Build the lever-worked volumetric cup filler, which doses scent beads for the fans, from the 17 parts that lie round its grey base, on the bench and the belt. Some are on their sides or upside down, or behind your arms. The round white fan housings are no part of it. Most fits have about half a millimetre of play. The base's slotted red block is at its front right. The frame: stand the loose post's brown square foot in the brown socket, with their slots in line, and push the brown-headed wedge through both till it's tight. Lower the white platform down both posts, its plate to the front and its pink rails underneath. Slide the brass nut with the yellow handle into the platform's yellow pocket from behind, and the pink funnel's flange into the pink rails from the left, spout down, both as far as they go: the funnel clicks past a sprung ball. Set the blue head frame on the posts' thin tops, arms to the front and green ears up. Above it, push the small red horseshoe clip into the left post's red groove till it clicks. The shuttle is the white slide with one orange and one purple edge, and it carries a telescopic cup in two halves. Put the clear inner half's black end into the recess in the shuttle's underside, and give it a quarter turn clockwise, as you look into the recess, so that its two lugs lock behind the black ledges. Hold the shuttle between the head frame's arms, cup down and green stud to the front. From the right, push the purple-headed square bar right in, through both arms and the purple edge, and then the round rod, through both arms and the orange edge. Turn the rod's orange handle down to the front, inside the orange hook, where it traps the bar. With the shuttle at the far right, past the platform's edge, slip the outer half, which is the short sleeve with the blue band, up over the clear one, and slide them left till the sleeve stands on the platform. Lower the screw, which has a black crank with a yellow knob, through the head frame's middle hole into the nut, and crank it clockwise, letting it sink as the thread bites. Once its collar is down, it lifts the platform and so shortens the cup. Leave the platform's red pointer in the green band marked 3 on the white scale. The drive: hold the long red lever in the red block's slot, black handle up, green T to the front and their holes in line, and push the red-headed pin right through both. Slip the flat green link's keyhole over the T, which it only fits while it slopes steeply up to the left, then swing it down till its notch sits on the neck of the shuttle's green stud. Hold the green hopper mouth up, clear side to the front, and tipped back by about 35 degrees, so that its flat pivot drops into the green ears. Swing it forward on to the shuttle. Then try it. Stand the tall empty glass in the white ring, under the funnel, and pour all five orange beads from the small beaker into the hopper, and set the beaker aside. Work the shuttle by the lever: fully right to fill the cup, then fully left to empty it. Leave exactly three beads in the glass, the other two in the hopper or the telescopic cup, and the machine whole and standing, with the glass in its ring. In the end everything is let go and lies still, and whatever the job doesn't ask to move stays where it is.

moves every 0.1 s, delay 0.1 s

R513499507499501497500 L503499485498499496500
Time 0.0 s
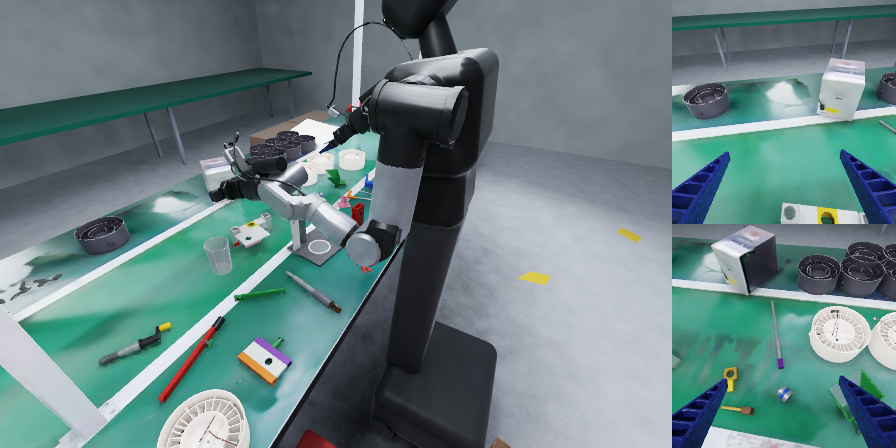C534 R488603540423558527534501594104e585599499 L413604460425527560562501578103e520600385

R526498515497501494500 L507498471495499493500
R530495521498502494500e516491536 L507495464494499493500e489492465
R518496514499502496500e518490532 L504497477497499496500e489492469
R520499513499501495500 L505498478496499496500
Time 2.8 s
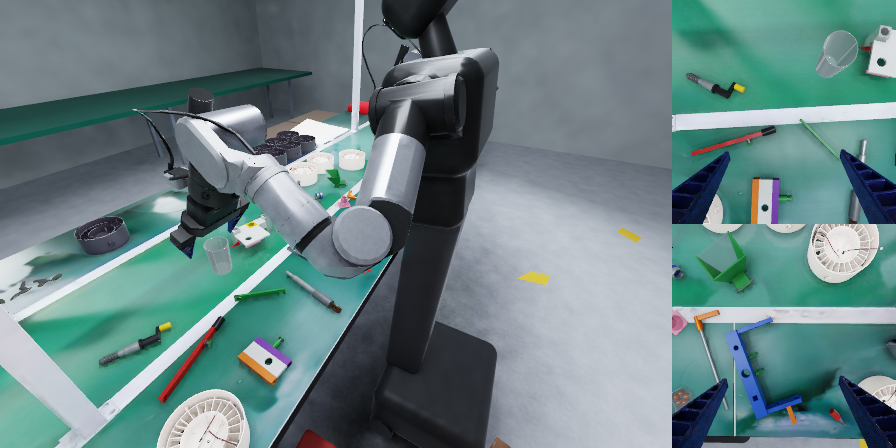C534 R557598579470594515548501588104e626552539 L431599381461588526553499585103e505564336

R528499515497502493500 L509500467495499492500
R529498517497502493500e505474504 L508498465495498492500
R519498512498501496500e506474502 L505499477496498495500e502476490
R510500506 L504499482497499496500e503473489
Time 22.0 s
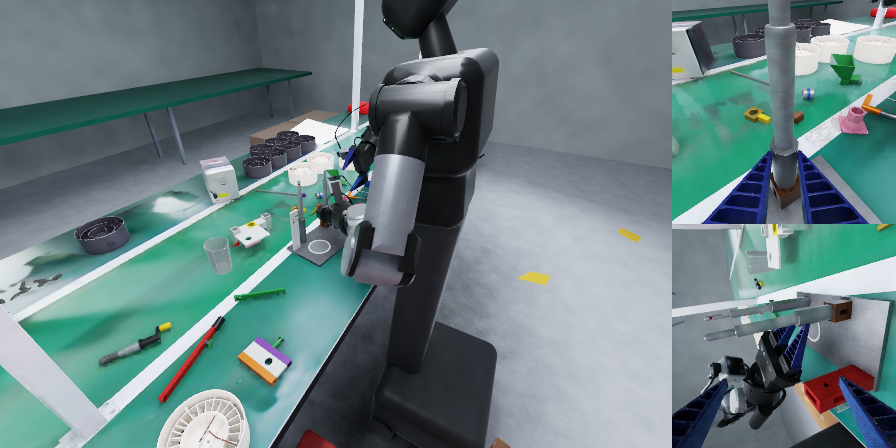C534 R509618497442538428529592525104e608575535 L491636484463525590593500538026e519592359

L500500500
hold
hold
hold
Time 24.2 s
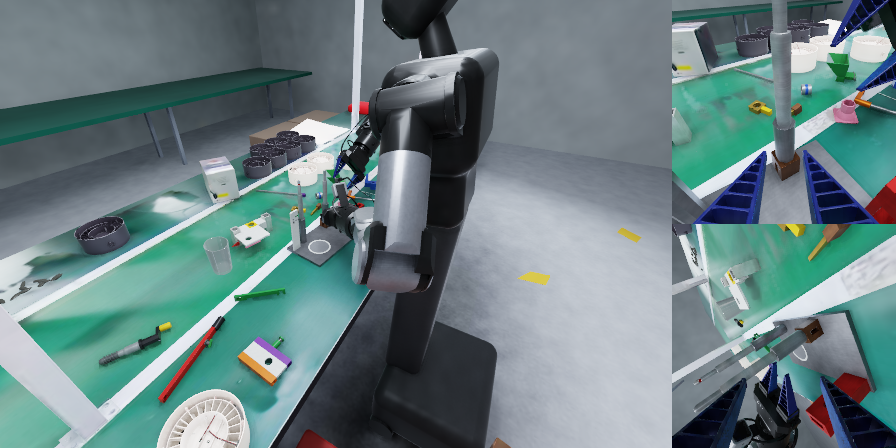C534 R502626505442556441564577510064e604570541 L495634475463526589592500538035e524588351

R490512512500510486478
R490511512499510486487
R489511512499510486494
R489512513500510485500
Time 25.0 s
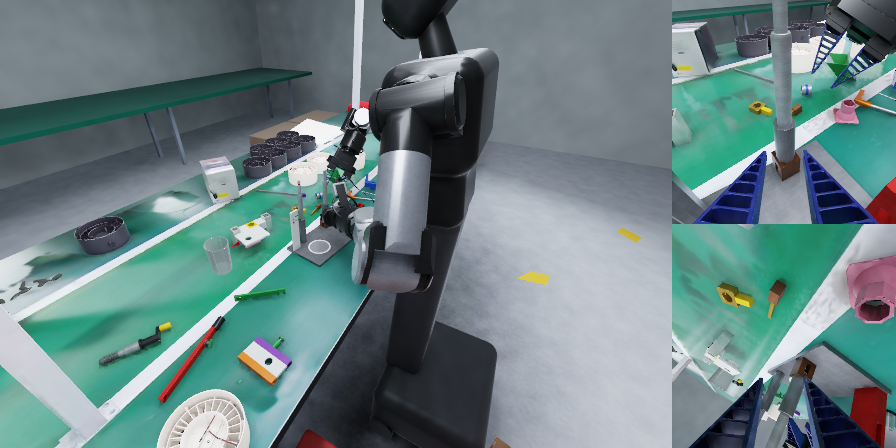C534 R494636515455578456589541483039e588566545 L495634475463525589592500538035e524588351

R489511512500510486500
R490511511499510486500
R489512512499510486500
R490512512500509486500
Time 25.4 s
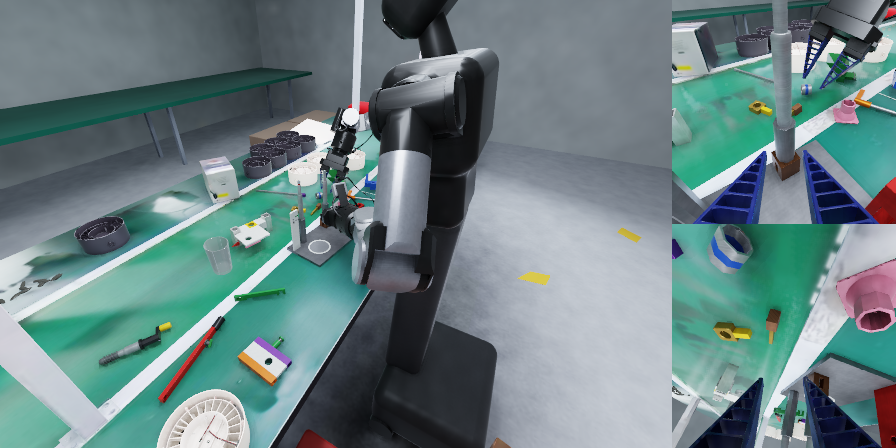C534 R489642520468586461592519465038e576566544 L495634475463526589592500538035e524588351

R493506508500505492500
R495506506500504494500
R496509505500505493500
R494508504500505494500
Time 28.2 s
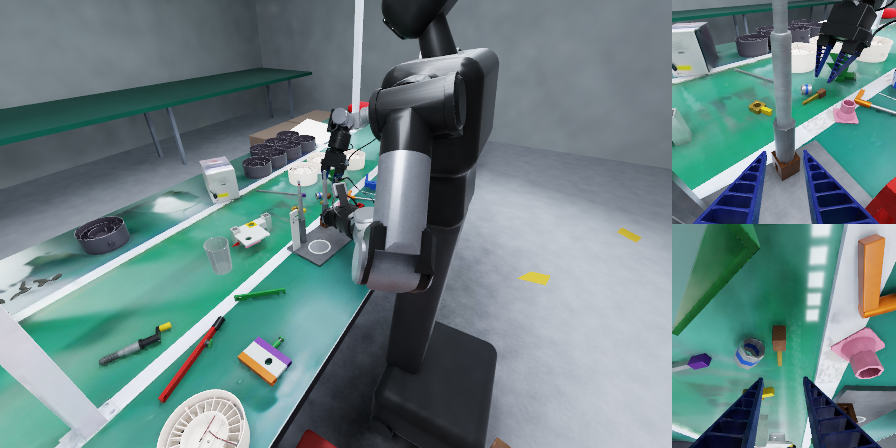C534 R492648540478591466584500446038e566564543 L495634475463526589592500538035e524588351

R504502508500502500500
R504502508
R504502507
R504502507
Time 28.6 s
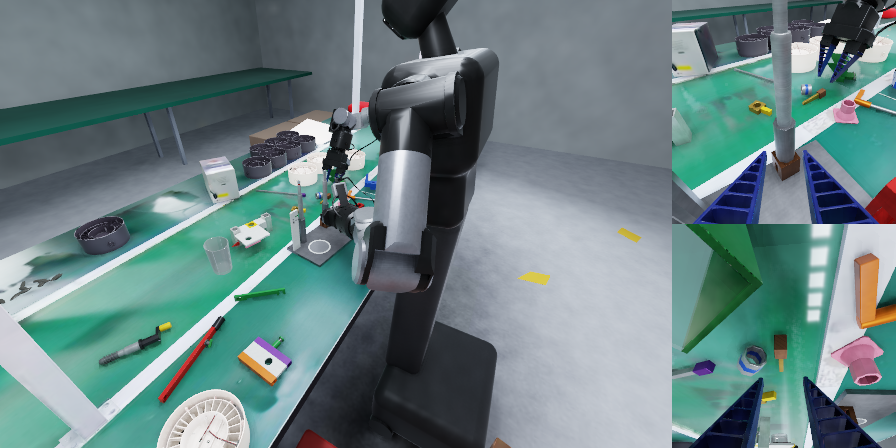C534 R494649542478591466584500445038e566564543 L495634475463526589592500538035e524588351

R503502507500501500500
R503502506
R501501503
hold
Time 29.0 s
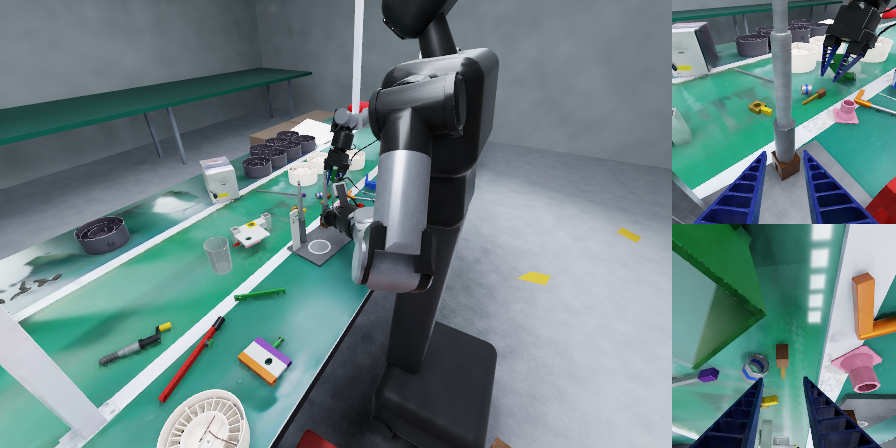C534 R495650545477591466583500445038e566564543 L495634475463526589592500538035e524588351

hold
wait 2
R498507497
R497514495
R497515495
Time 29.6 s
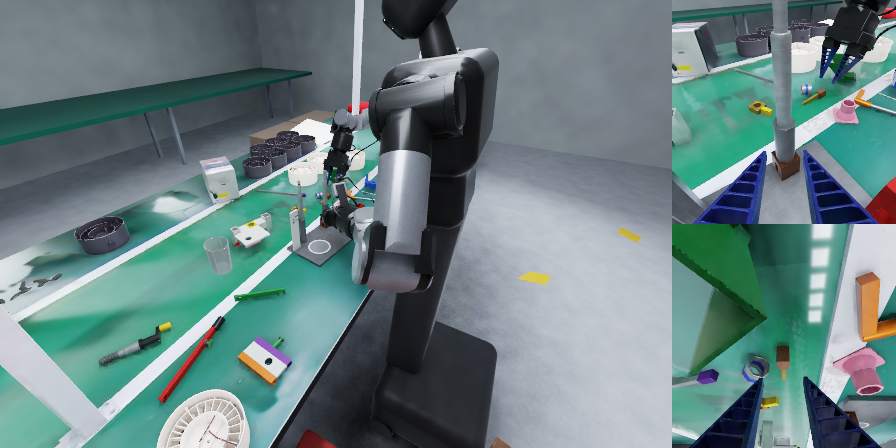C534 R494652544477591466583500444038e565564542 L495634475463526589592500538035e524588351

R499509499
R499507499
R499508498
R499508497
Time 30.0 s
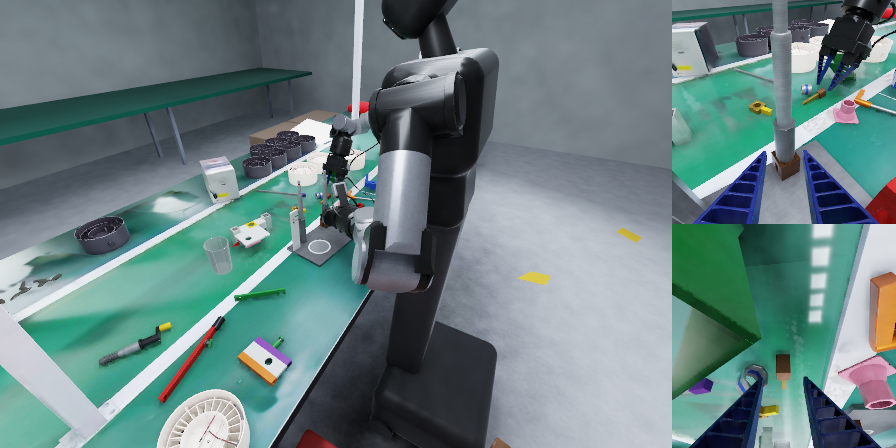C534 R493656543477591466583500444038e562566540 L495634475463526589592500538035e524588351

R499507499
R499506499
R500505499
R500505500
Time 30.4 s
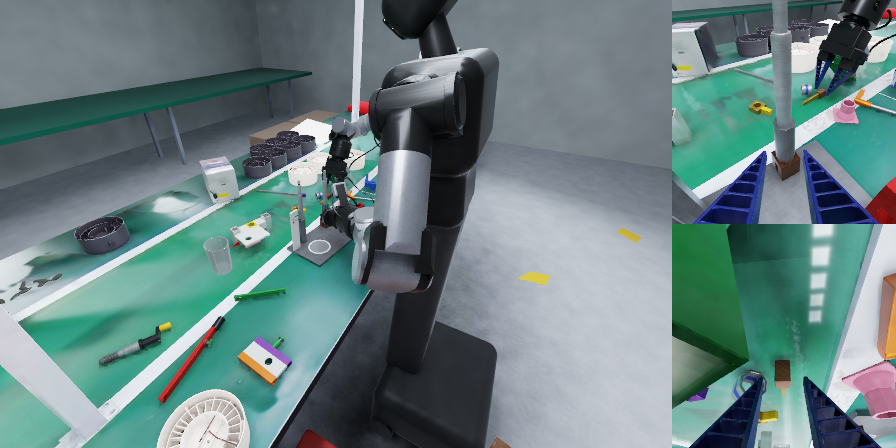C534 R492658541477591466583500444038e561567539 L495634475463526589592500538035e524588351

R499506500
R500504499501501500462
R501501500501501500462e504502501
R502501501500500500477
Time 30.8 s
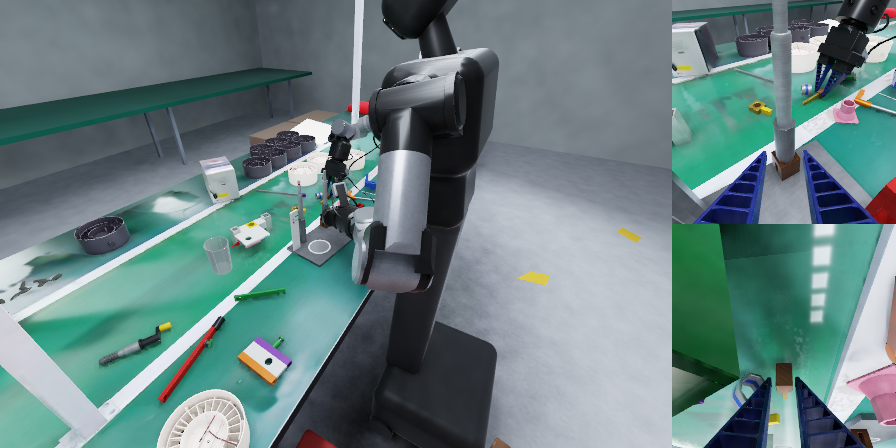C534 R492659541477591467583501444014e560568538 L495634475463526589592500538035e524588351

R501501501500500500487
R501501500500500500487
R501501500500500500487
hold
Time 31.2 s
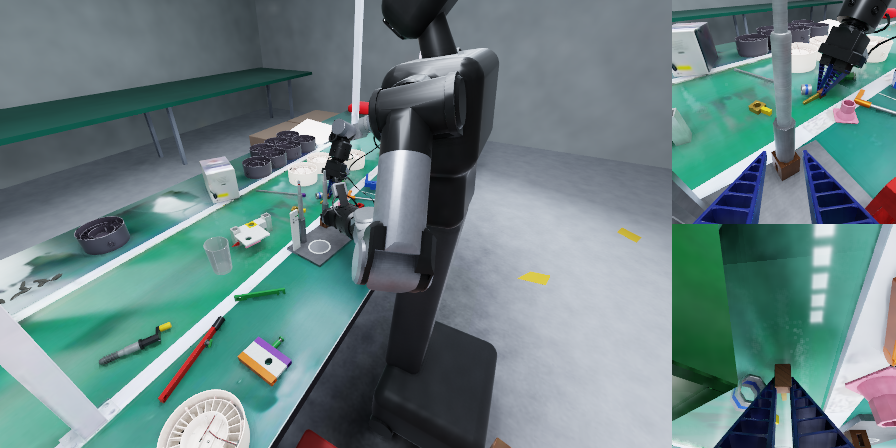C534 R492659541476591467583501444014e561568538 L495634475463526589592500538035e524588351

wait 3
R502489498 L508512495498503497500
R502476496 L516524490496506493500
R501477498 L515524490496505494500
R503476492499499501490 L515523491496506494500
R505471489 L517527489495507493500
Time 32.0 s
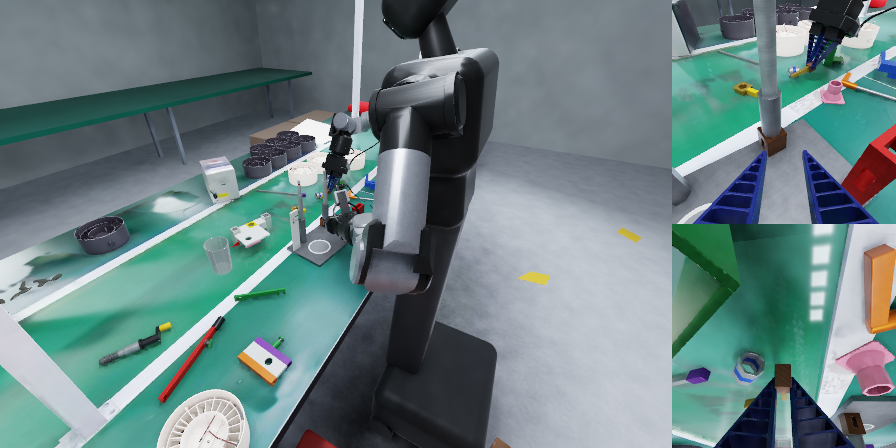C534 R493652540476591466582500443014e567566542 L500641472472532590595494531035e523586349

R504475491 L513523490496505495500
R505478484498500502490 L506510496498502498500
R509476479497501502490 L500503499
R508478481
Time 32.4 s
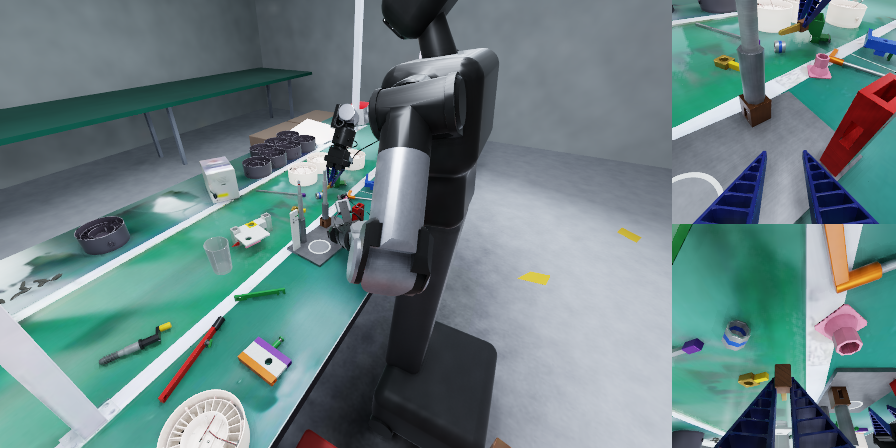C534 R495641534475590464581500442014e575563546 L505648469479538590596490526035e521586348

R509485477498500502490
R513490471496501502490
R513493475497500501490e520505499
R511502476497500502490e518510495
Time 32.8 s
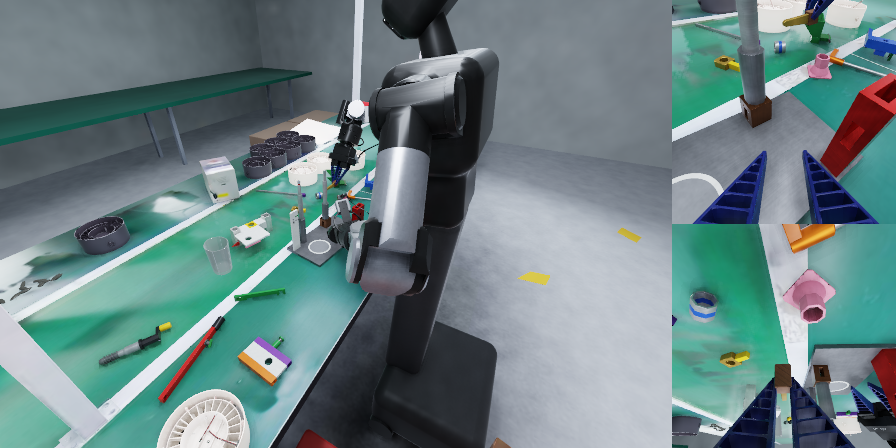C534 R500636524472588461581499441014e584562548 L504648469479538590596490526035e521586348

R511510471496501503490
R512512474497501501490
R509516477498501501490
R507521477498501502490
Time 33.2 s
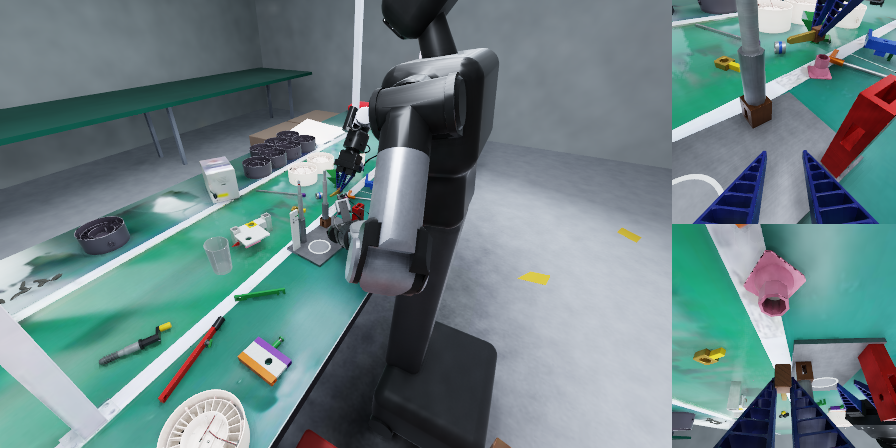C534 R504639514469585458580499439014e591566546 L504648469479538590596490526035e521586348

R508521479497500501490
R504517484
R501516487
R501514488499500500490
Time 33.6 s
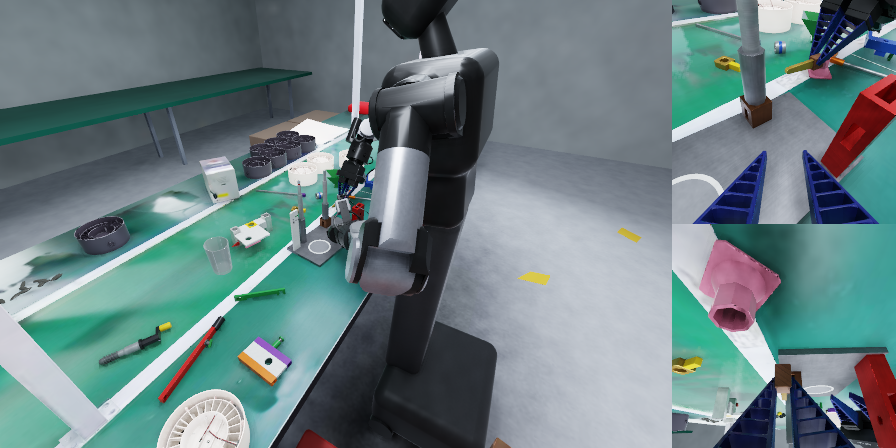C534 R505647507467584456579499439014e593570543 L504648469479538590596490526035e521586348

R500511491
R500507496
R499504496
R498505495499501500490
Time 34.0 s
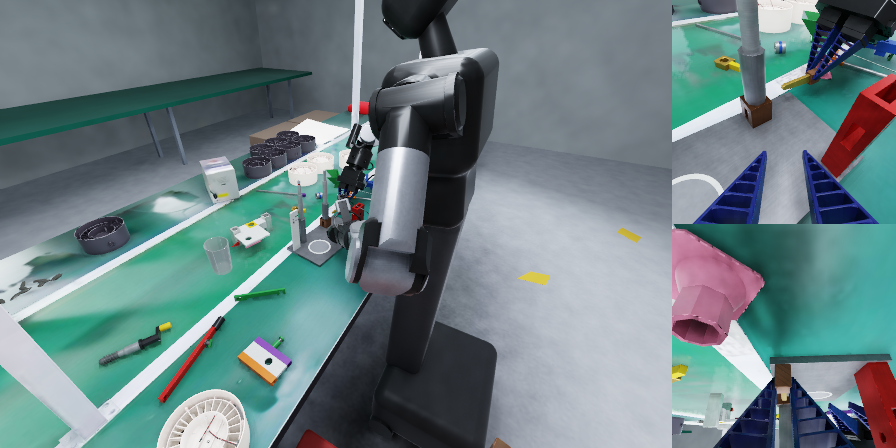C534 R505651504467583455579499439014e593573541 L504648469479538590596490526035e521586348

R498504494
R499504495
R498504496
R498504495
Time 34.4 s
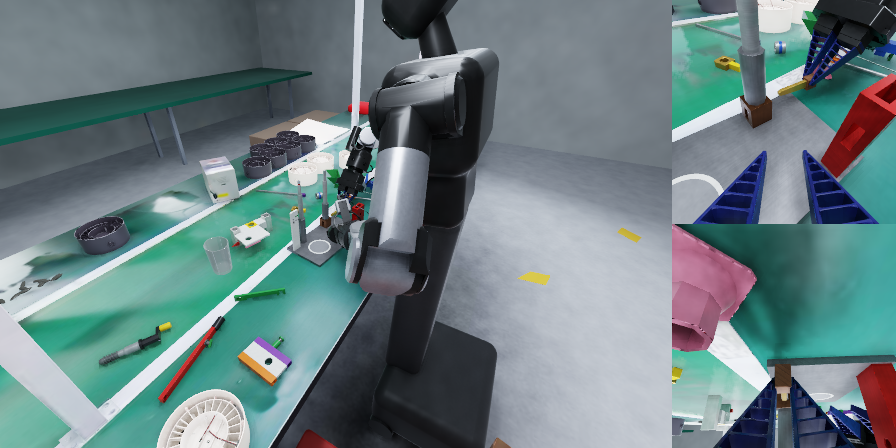C534 R505653502467583455579498439014e592574540 L504648469479538590596490526035e521586348

R497503496
R498502497
hold
hold
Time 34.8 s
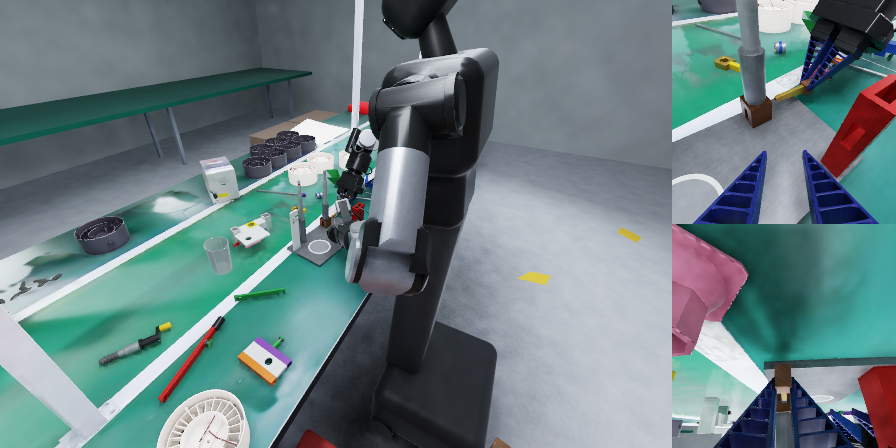C534 R504654500467583455579498439014e591575539 L504648469479538590596490526035e521586348

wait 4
R498499498
R496499496500499501490
R496499495
R496500496499499501490
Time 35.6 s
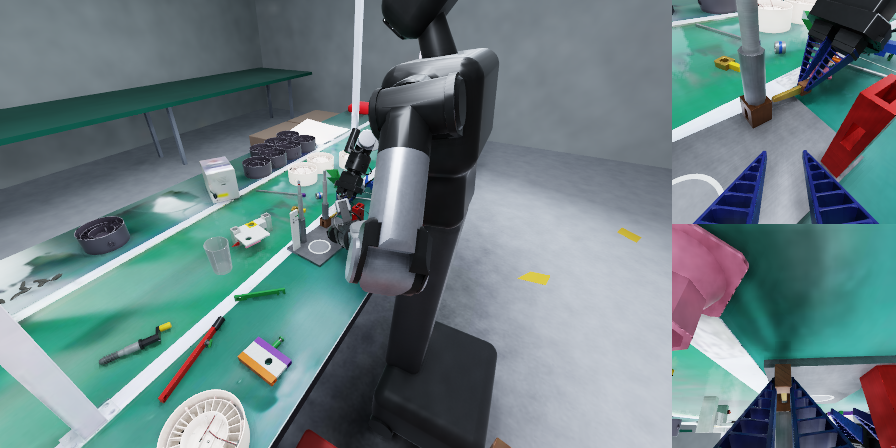C534 R503654499467583455579499439014e591576539 L504648469479538590596490526035e521586348

R496500496
R497499497
R498499497
R498500496
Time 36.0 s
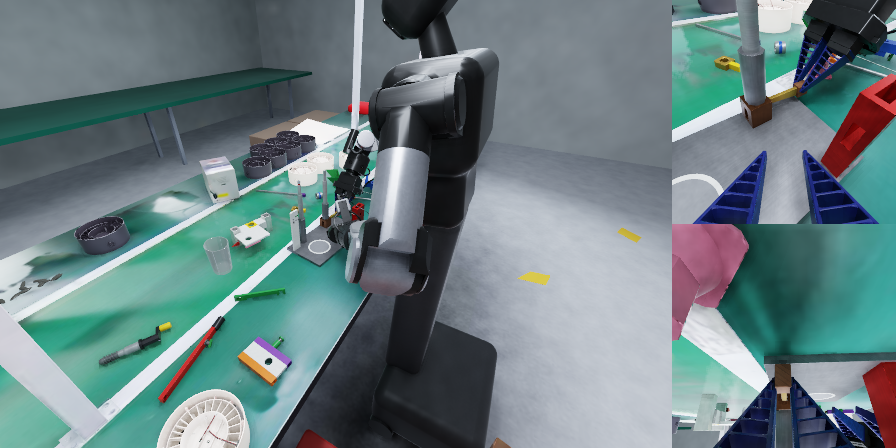C534 R502654498466582454579499439014e589576538 L504648469479538590596490526035e521586348

R497500494
R496499494
R497499496
R497499496
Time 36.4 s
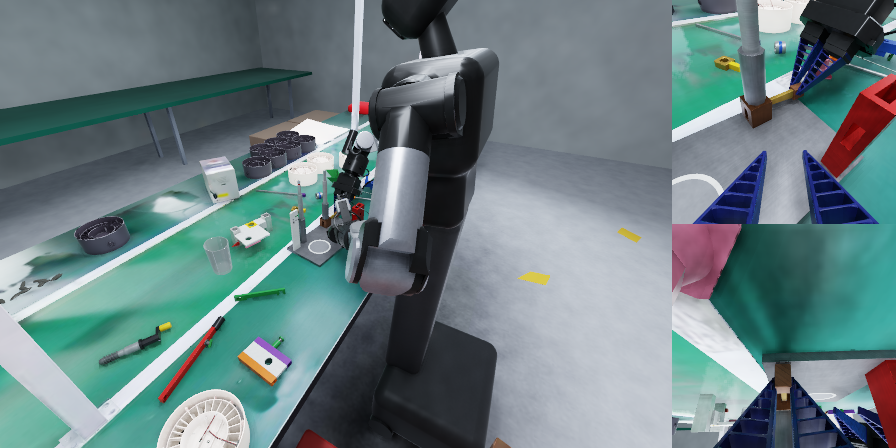C534 R501654496466582454580498439014e588577538 L504648469479538590596490526035e521586348

R496499495
R496499494
R496499495
R496499495
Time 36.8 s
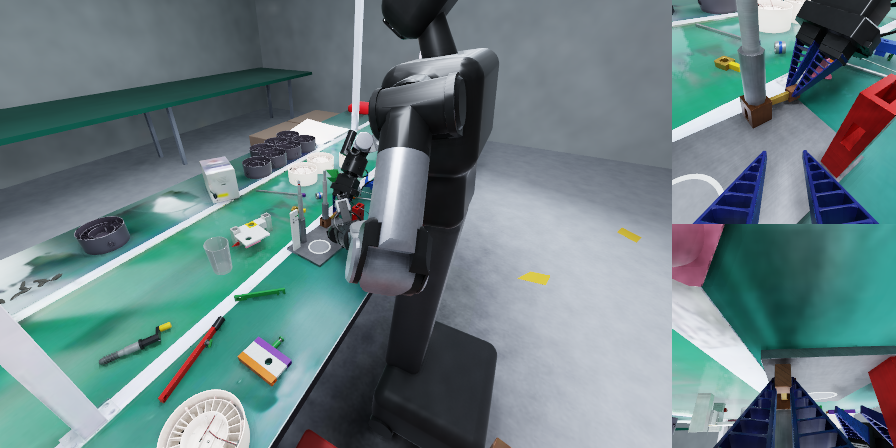C534 R499654494466582454580499439014e587578537 L504648469479538590596490526035e521586348

R496499495
R496499494
R496499494
R496499495
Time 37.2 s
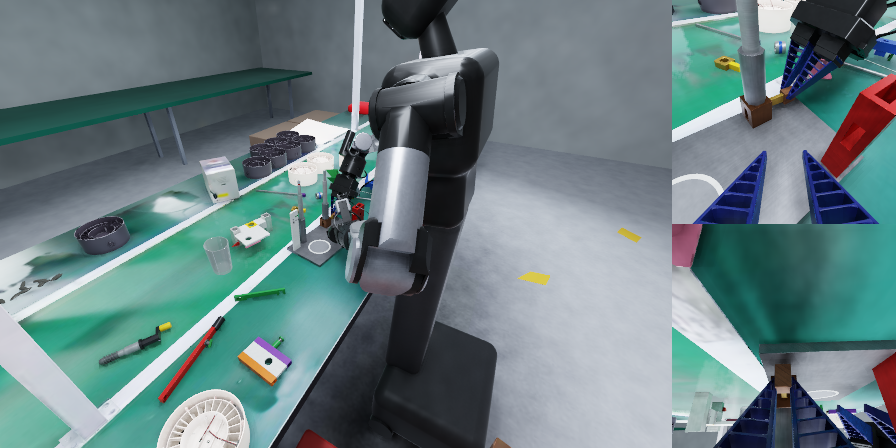C534 R498654492466582454579499439014e586578537 L504648469479538590596490526035e521586348

R496499495
R496499495
R496499495
R497499496
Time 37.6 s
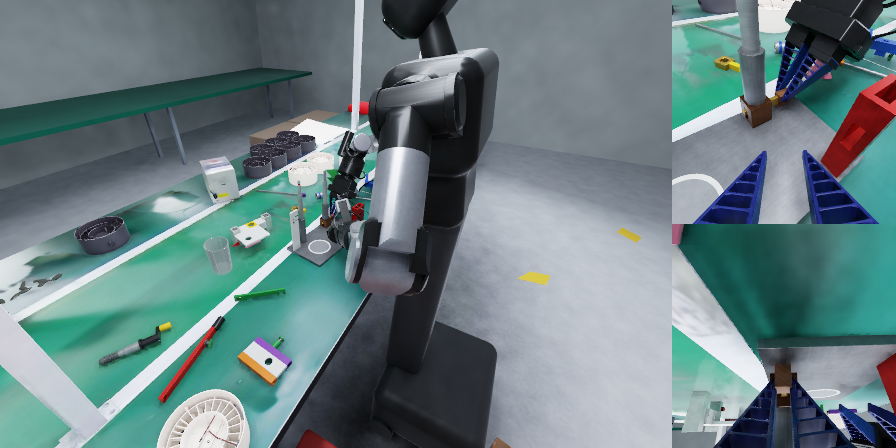C534 R497654491467582454580499439014e585579536 L504648469479538590596490526035e521586348

R497498495
R500500500
R500500500
hold
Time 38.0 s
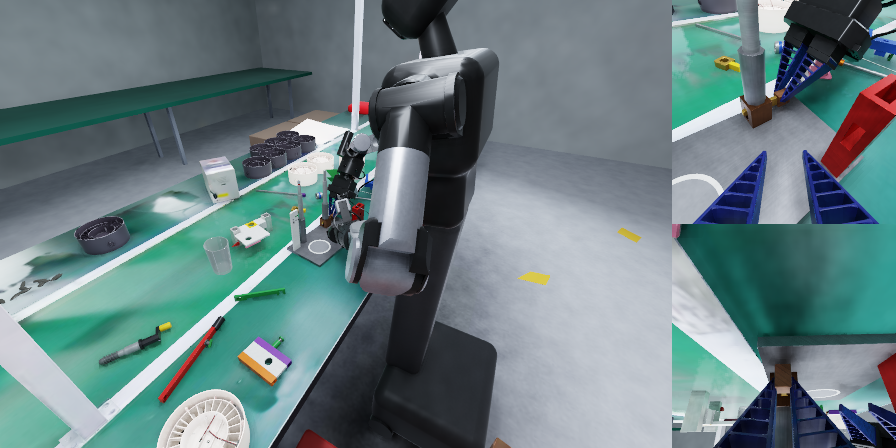C534 R496654490467582454580499440014e584579536 L504648469479538590596490526035e521586348

hold
hold
R500500500500501499514
R500500500500501499510
R500499499500499500507
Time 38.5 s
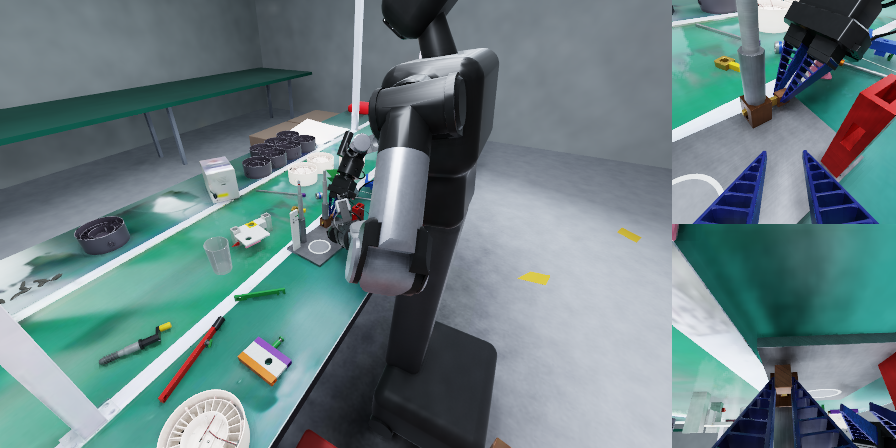C534 R496654491467582454579498439019e584579536 L504648469479538590596490526035e521586348

hold
hold
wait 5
R503494505
R506488509
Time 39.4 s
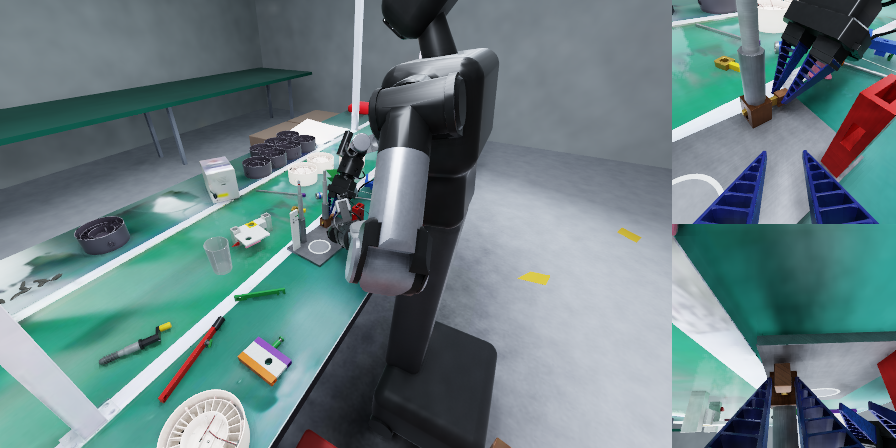C534 R497653490467582454580498440023e584578536 L504648469479538590596490526035e521586348

R507489512501501501484
R508493510500501501484
R505497506500500500493
R503502506500501500494
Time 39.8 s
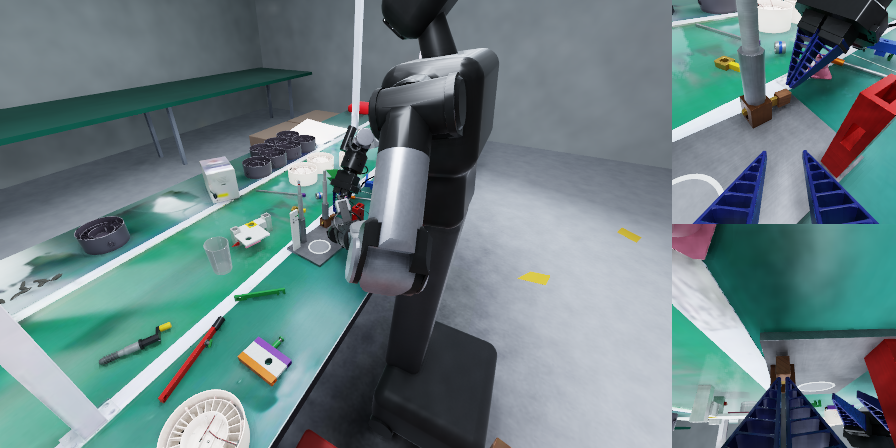C534 R500650494467582454580498439005e588576538 L504648469479538590596490526035e521586348

R503505505500501500495
R504505506
R502504504
R501506503
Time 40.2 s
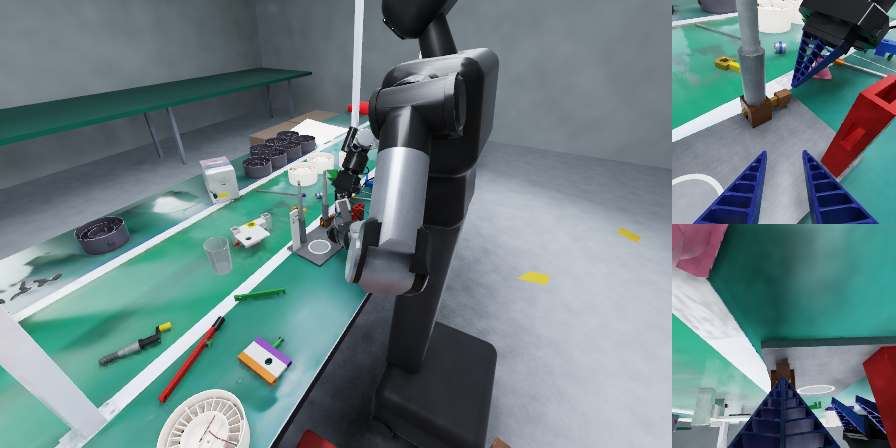C534 R500651495466582454579498439000e588576538 L504648469479538590596490526035e521586348

R500507501
R500506500
R501506500
R501504500
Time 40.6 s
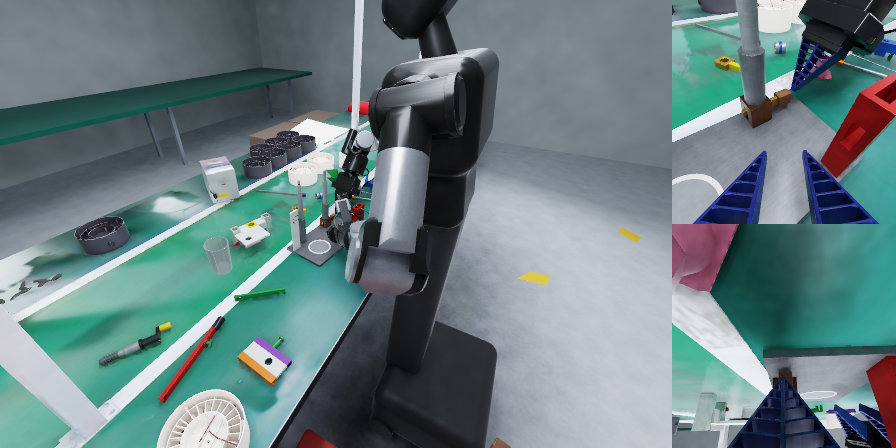C534 R500653496466582454579499439000e588577538 L504648469479538590596490526035e521586348

R501502500
hold
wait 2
R499501498
R497501496
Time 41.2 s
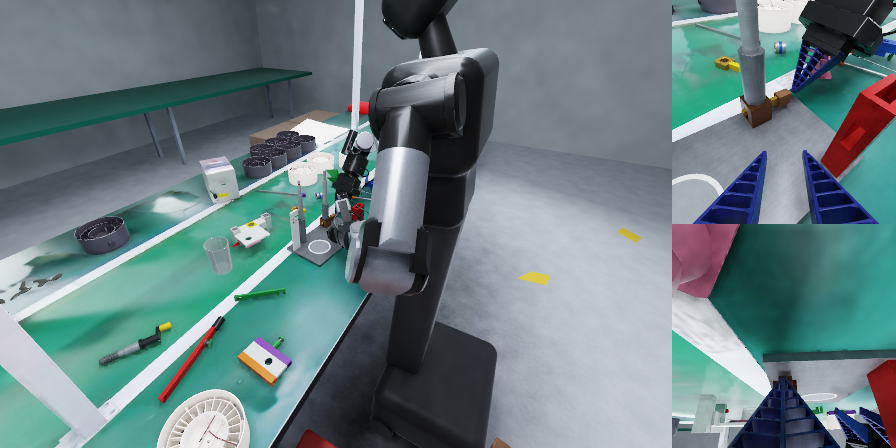C534 R500654496466582454579498439000e588577538 L504648469479538590596490526035e521586348

R498500496
R497499497
R496500496
R497500496
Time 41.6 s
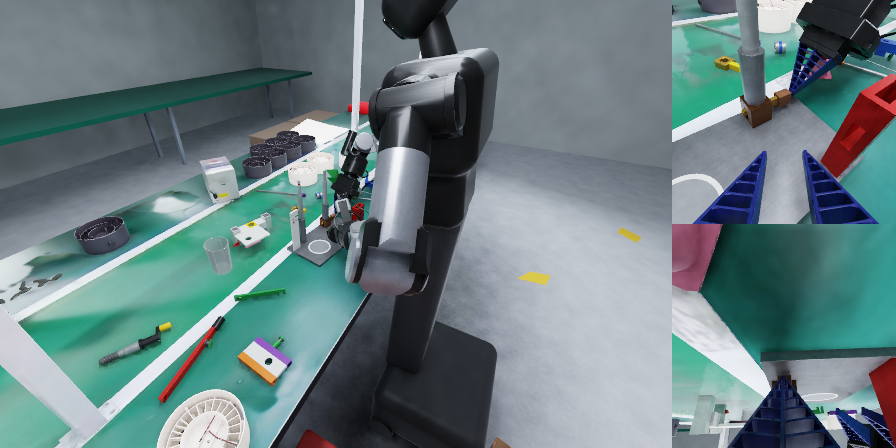C534 R500654494466582454579498439000e587578537 L504648469479538590596490526035e521586348

R497500497
R496499496
R497499496
R498499497
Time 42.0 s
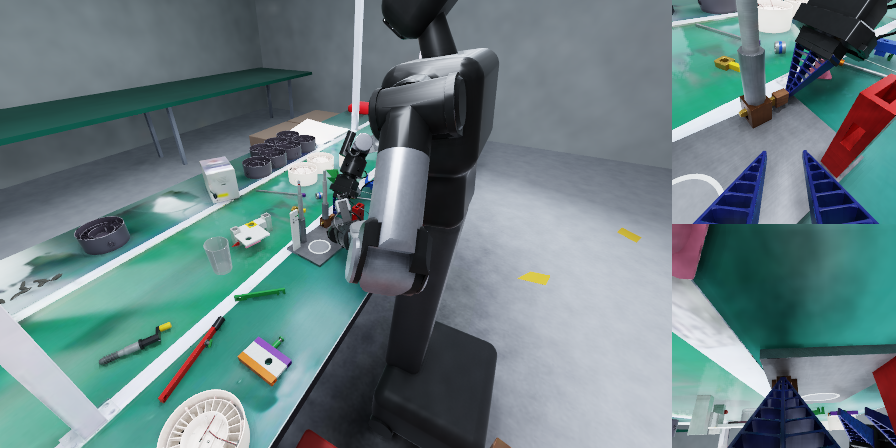C534 R499655493466583455579498438000e586578537 L504648469479538590596490526035e521585348

R498499497
R498499497
R498498497
R499498497
R499498497
R498498497
R498498497
R499498497
R499498497
R499498497
R499498497
R498498497
R500496500 L498485502502503500500
R503493503 L497470504505507501500
R504492505 L496462507506508502500
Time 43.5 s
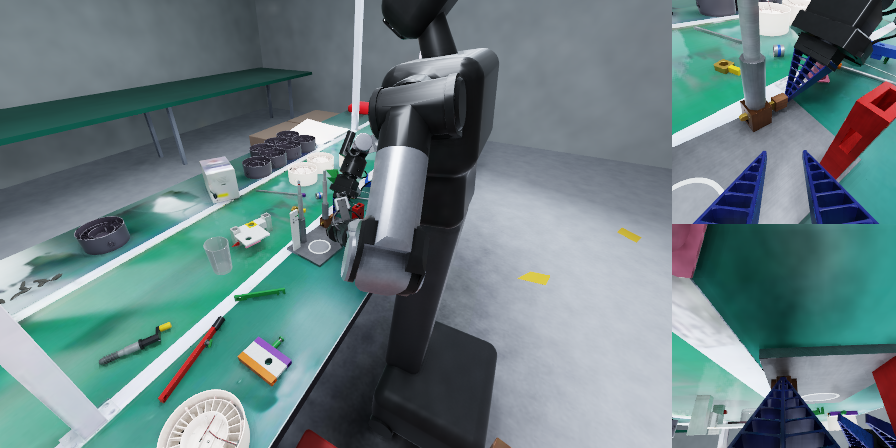C534 R499654493467582454579498439000e586578537 L504645469482536592597489523035e518584347

R503496506 L496476504504504501500
R504496506 L497475504504505502513
R505495508 L498469504505508502513
R506494509 L496463506506509502507
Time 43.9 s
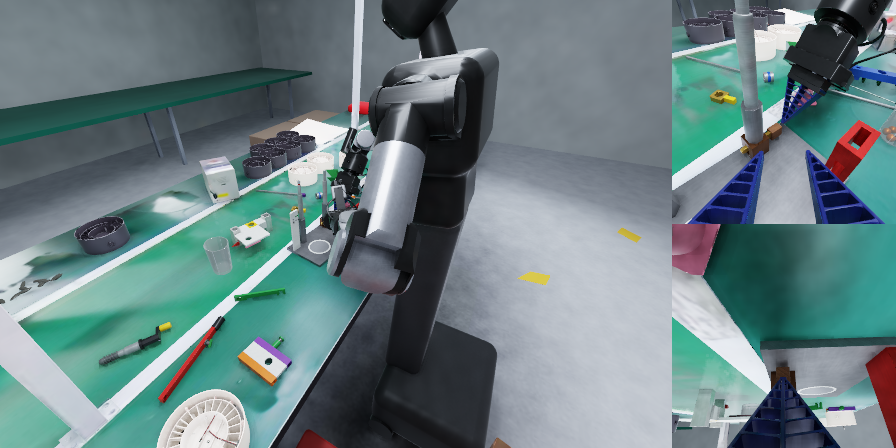C534 R500651495466582454579498439000e588576538 L503633471490529595599490513044e513580345

R504496506 L497476504503505501500
R502499503 L498476504503506502500
R501500502 L499469504505509503500e492492497
R501501502 L496464505506509503500
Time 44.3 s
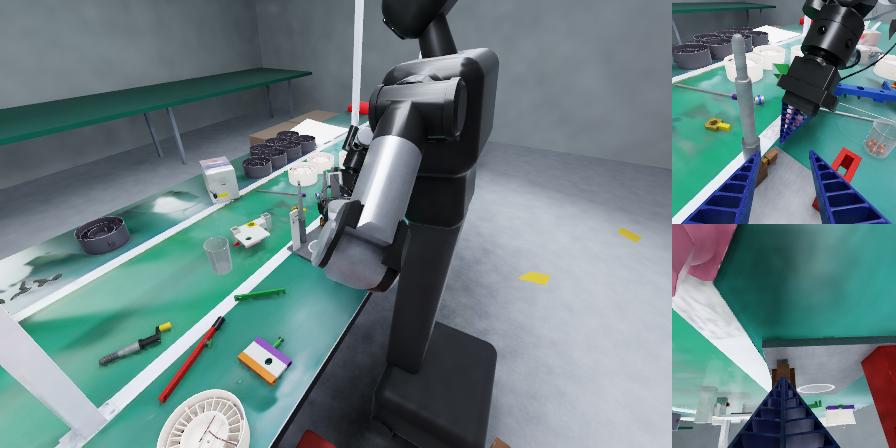C534 R501650496466582454579498439000e589575539 L502621473500523597600492502047e507576344

R501501502 L496464505505510504500
R501500502 L496463505505512505500
R501500502 L496469504504511504500
R501501502 L493471504503511506500
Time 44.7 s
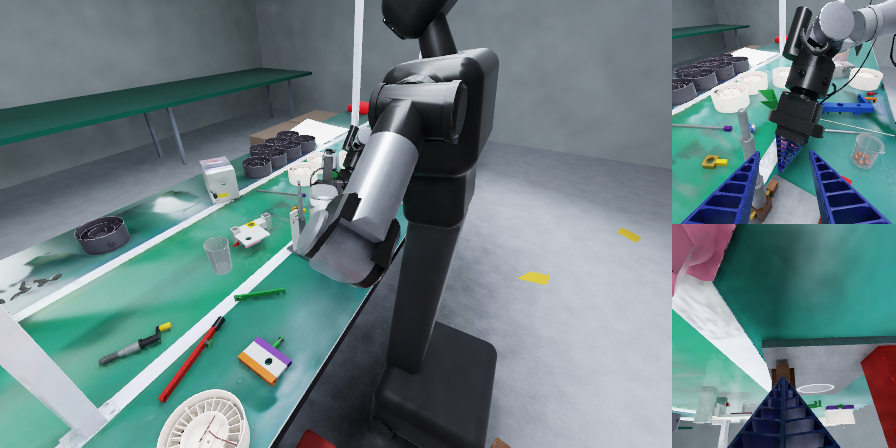C534 R501650496466582454579498439000e590575539 L501606475514517598599498486047e501572344

R501501503 L490468505502513508500
R500501503 L490477504501509506500
R500501503 L484482505499508507500
R501500502 L478481505497511509500
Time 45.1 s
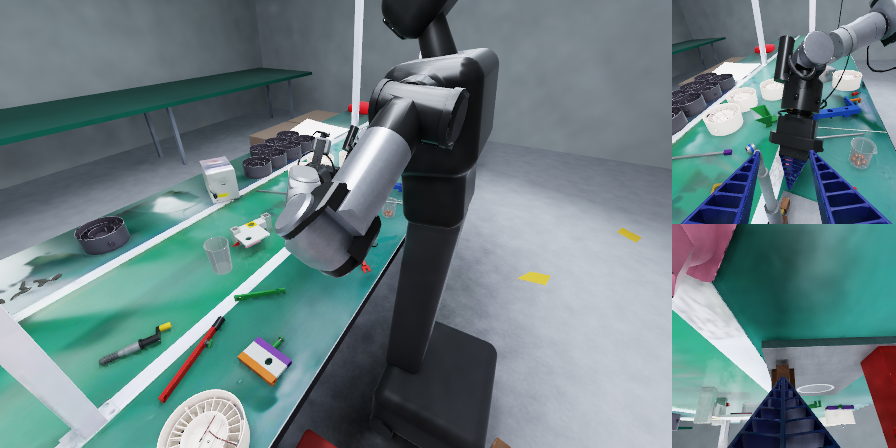C534 R501650496466582454579498439000e590575539 L498596477528516595595507471047e492567347

L481484504499507508500
R500500502 L478491505498504507500
R500501503 L473493506495506508500
R500501503 L471492506495504508500e477480516
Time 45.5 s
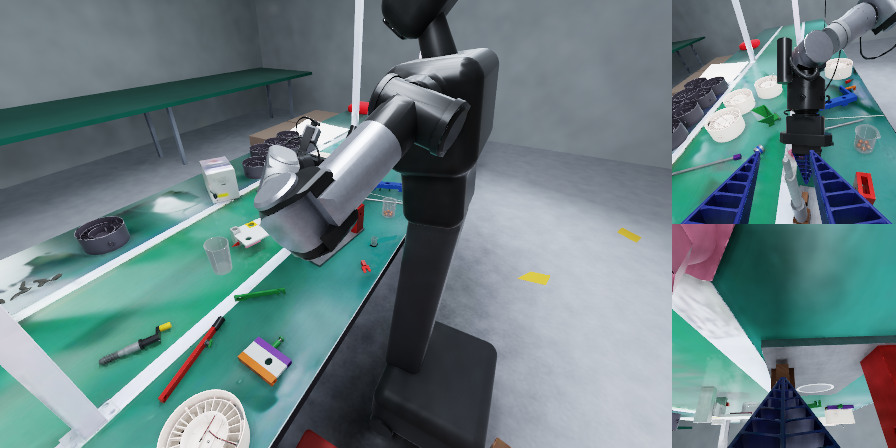C534 R501650496466582454579498439000e590575539 L487590479537525590589517459047e482561353

R501500503 L471497506494502508500e480480515
R500500502 L468501506492502508500
R500500502 L466500506492502507500
R501500502 L466504506491501507500
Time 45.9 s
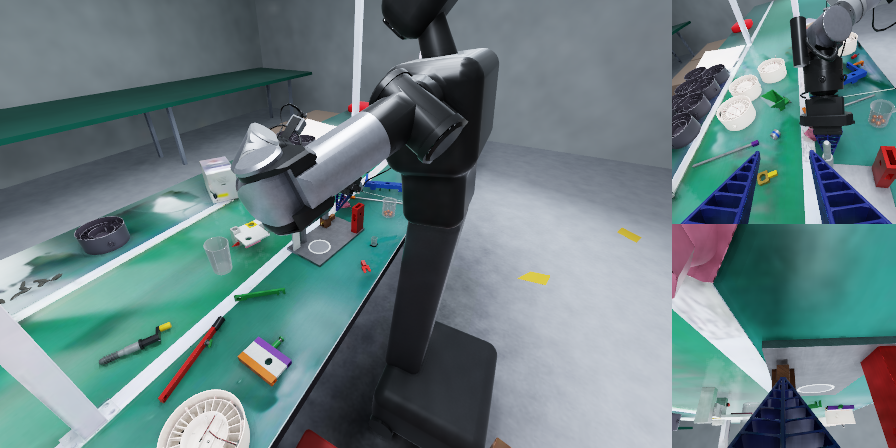C534 R501650496466582454579498439000e590575539 L476589482536536586586521454047e475554360

R501500502 L466508507490501507500
R500500502 L470507507491500506500
R500501502 L470512506489500506500
R501501502 L471518504486500506500
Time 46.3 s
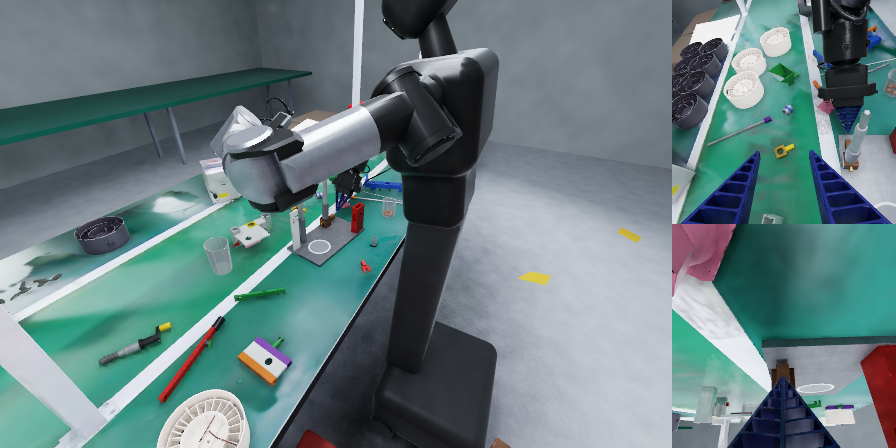C534 R501650496466582454579498439000e590575539 L462594484533554578583522449047e468549371

R501501502 L477513504490500504500
R500501503 L480517502489501505500
R500501502 L478526500485501507500
R501500502 L486516500490500505500
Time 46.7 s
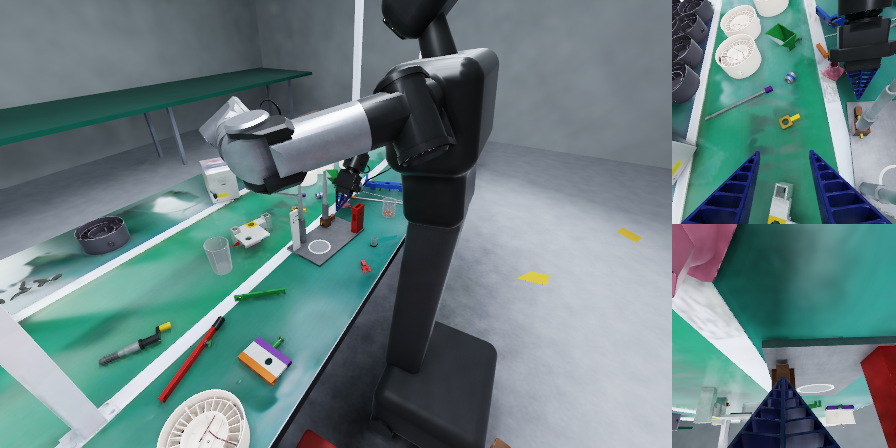C534 R501650496466582454579498439000e590575539 L453601485529568568581520445047e465546381

L487518498490501505500
R500500502 L484528495485502507500
R500501503 L490518498490501505500
R501501503 L490517496491501506500
